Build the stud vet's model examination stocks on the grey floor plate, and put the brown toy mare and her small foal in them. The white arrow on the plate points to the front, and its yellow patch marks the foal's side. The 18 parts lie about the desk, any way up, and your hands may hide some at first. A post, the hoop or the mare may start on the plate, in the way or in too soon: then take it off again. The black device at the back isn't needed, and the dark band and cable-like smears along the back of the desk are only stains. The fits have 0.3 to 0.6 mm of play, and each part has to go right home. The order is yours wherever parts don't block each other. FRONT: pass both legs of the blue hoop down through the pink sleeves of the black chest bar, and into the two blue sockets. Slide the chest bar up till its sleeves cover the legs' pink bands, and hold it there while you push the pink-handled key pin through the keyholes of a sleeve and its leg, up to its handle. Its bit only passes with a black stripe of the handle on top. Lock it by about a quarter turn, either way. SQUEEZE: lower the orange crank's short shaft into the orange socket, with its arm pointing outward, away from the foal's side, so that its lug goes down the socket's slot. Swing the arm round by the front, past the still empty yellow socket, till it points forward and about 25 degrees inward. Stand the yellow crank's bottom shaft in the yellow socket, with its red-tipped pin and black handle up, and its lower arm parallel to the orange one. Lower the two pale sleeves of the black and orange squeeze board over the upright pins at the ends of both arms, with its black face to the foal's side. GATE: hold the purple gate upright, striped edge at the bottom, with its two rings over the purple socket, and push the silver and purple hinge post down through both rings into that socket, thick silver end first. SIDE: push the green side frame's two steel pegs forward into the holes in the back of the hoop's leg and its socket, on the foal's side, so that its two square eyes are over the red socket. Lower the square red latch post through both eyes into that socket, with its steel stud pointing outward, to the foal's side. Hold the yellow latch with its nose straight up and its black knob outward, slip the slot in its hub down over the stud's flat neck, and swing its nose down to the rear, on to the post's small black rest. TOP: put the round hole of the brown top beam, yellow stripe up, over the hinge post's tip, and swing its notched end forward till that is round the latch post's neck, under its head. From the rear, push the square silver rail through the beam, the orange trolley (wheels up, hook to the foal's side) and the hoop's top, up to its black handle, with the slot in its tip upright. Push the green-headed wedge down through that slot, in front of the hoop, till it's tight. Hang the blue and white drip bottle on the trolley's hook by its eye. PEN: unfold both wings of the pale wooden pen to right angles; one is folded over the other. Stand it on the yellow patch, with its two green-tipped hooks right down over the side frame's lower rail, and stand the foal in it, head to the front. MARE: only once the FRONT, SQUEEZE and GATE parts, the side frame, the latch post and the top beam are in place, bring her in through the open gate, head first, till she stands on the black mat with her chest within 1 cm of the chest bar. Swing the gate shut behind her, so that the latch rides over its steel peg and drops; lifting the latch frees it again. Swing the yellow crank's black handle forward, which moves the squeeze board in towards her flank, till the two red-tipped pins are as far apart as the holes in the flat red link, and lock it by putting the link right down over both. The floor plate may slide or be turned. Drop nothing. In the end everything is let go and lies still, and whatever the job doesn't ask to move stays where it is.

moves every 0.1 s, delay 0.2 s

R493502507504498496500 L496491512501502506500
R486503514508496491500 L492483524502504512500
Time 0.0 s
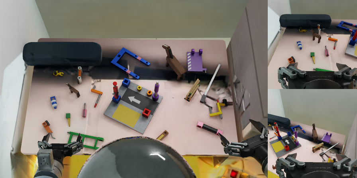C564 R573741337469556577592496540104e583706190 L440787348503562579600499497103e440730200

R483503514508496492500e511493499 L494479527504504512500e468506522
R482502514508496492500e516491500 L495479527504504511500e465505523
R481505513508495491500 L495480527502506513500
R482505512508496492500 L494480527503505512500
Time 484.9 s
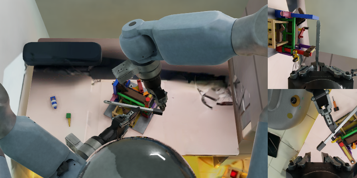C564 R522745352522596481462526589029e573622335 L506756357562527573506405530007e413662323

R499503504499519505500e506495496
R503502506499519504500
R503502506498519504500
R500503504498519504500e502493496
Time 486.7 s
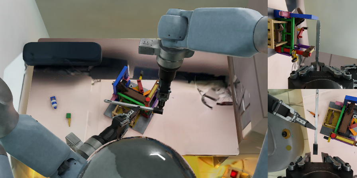C564 R521753354492595470518531593029e579621333 L506756357562526574506405530008e415661323

R501508497
R500505497e483492502
R500505497e477489501
R503505499
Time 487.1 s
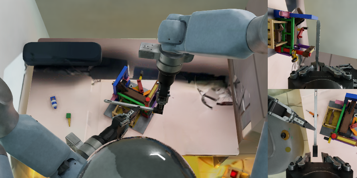C564 R521756353492595470519531593029e575620333 L506756357562526574506405530008e415661323

R502506498
R500506497e486497502
R499505496e483495502
R502502499
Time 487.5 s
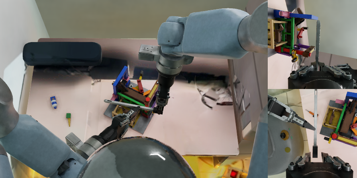C564 R521758353492595470519531593029e570617333 L506756357562526574506405530008e415661323

hold
R500501499499500500471
R500500499499500500471
R500501499500500500481
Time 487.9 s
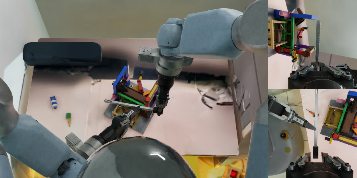C564 R521758353493595470519531593016e567616333 L506756357562526574506405530008e415661323

R501501500500500500487
R501500500500500500487
R501500500500500500487
hold
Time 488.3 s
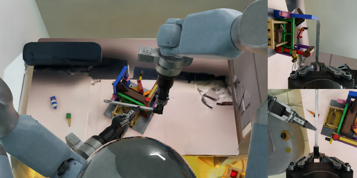C564 R521758353492595470519531593014e566616333 L506756357562527574506405530008e415661323

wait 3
L500499500500500500514
L500500500500500500512
L491496490499500500509
Re492496500 L482492479
Re491496500 L479493479492501502507
L483494484486502503507
